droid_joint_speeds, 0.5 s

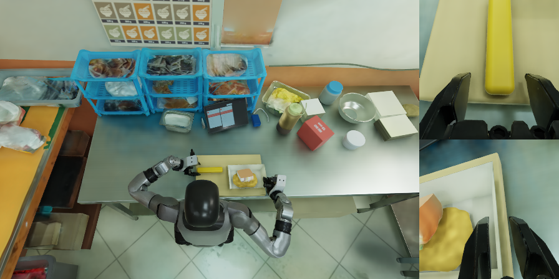R joints 41 -49 -54 -27 81 48 18, 191 -302 67, 82 21 -53, 4 -95 -30, 19. L joints -51 65 -39 -26 -51 42 -43, 237 30 52, 5 -76 -65, -100 -6 0, 50. Camera -166 -6 1124, 47 -1 -88, 2 -100 2

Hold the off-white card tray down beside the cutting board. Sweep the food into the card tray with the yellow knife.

[0.51, 0.13, -0.66, -0.01, 0.12, 0.14, 0.49, 0.76, -0.12, 0.38, 0.28, 0.03, -0.24, 0.02, -0.35, 0.38]
